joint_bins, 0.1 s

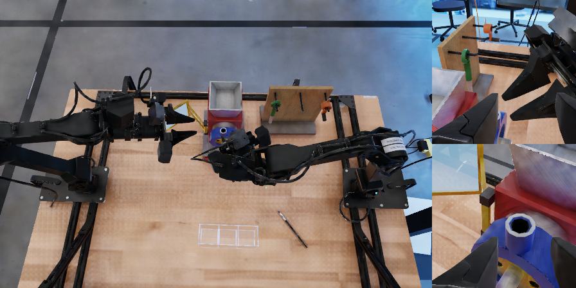R joints 7 106 86 -36 55 45, 89 -10 227, 78 42 -46, 50 -86 8, 29. L joints 12 60 52 -6 0 -1, 67 92 325, 18 -95 -26, -98 -19 1, 33. Camera -308 19 1022, 43 1 -91, 2 -100 0

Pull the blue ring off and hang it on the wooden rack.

123 130 125 140 126 121 94 128 128 128 128 128 128 107
